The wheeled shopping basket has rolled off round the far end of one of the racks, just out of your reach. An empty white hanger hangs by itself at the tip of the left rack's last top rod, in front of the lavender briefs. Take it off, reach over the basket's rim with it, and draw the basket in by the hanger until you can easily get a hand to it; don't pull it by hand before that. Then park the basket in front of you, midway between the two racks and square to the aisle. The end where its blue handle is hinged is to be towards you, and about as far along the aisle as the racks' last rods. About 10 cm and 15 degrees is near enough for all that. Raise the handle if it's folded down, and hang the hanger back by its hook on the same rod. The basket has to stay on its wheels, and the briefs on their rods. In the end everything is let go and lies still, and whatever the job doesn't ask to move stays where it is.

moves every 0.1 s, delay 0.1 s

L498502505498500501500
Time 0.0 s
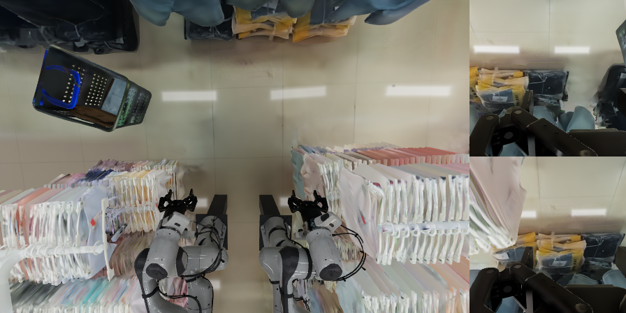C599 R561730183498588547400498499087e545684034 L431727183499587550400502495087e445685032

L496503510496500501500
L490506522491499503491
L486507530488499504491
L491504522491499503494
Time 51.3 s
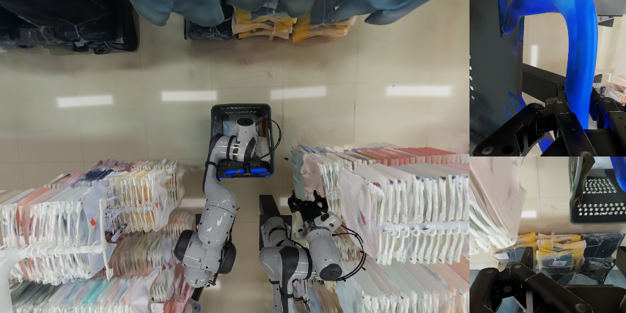C599 R561730183498588547400498499087e545684034 L501779188503570429512429431026e464674139

L500489472512501501490
L500491471513500501490
L500491476512500501490
L500491472513501501490
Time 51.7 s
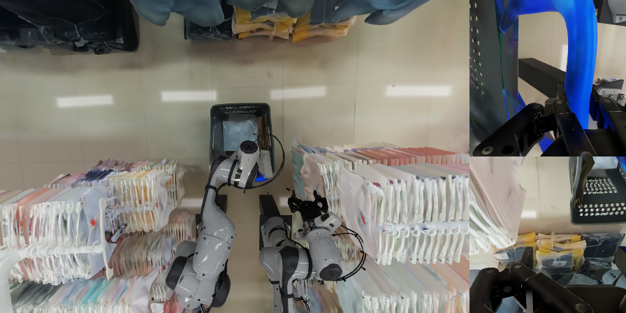C599 R561730183498588547400498499087e545684034 L503776177501583445512445417026e459663119

L500494471512501501490
L501495476512501501490
L501495474513501501490
L500497472514501501490
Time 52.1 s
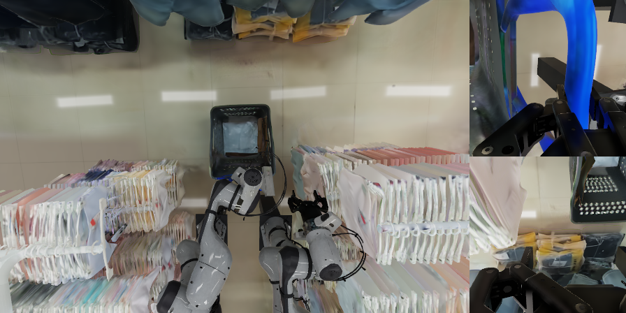C599 R561730183498588547400498499087e545684034 L503776167498592460512461409026e453658100

L501499476513500501490
L501498476512500500490
L501499480511500500490
L502501482512501500490
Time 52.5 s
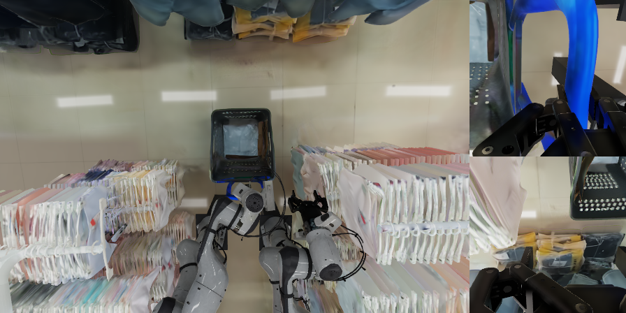C599 R561730183498588547400498499087e545684034 L504778157496597476512477403025e446658084

L501499486509501500490
L500496498503500500536
L502495502501500500536
L501494503500501500536
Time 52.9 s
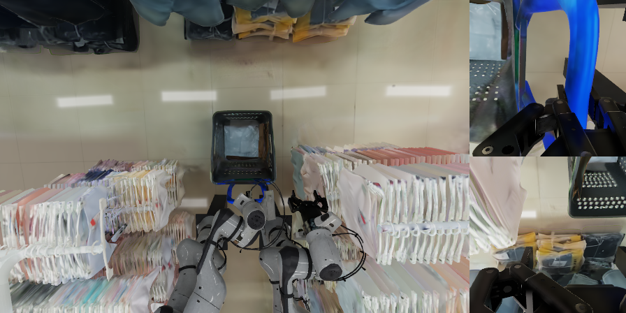C599 R561730183498588547400498499087e545684034 L505778152495599486512487402030e442660075

L498498500500500501527
L498497500500500500524
L498495501500500500514
L498488502500501500511
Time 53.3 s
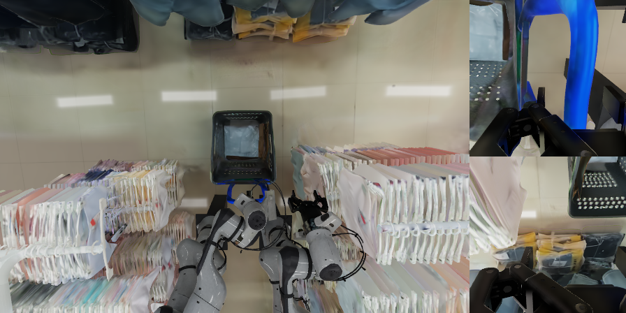C599 R561730183498588547400498499087e545684034 L505776152495599486512487402066e442660075

L497483504500501500506
L495478508500500501511
L493476510499500501506
L491476514499500500511
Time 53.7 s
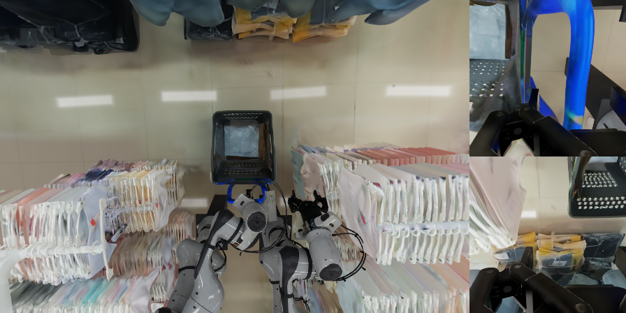C599 R561730183498588547400498499087e545684034 L504769155495599486512487402079e441660073

L490476516500500500506
L492487510500501501505
L497496501
L499503498
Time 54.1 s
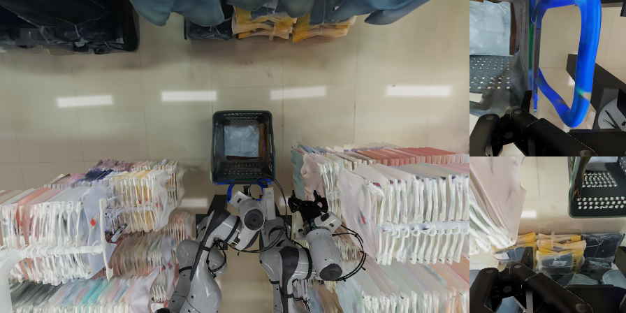C599 R561730183498588547400498499087e545684034 L502761160495599486511487402087e441660073

hold
hold
hold
hold
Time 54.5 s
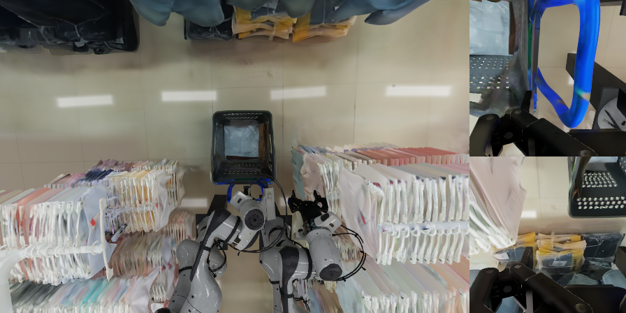C599 R561730183498588547400498499087e545684034 L502762159495599486511486402087e441660073

hold
hold
hold
hold
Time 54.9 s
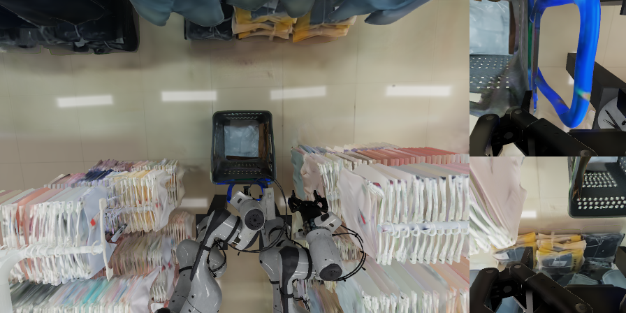C599 R561730183498588547400498499087e545684034 L501762159495599486511486402087e441660073

hold
hold
hold
hold
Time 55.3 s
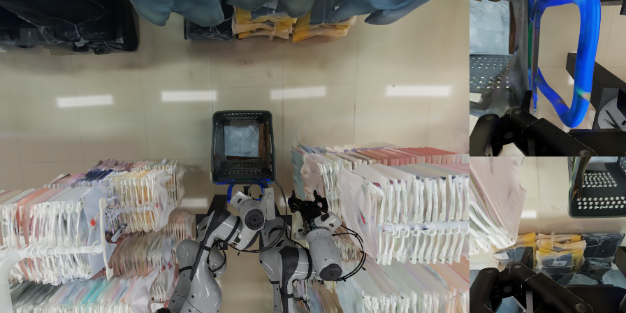C599 R561730183498588547400498499087e545684034 L501762159495599486511486402087e441660073

hold
hold
hold
hold
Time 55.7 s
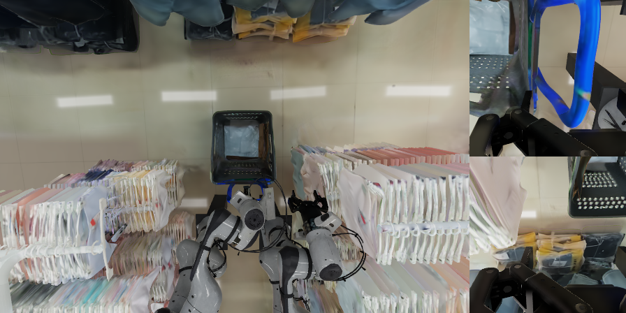C599 R561730183498588547400498499087e545684034 L501762159495599486511486402087e441660073

done
